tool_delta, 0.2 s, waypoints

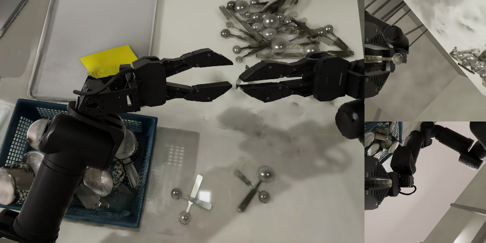R 117 517 251, -98 -11 -15, -4 -68 74, 13. L 82 555 289, 97 14 18, -3 -69 72, 39. Camera 782, 0 95 33, 100 0 0

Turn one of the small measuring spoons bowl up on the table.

R502506500499501498487 L500501499500499499499
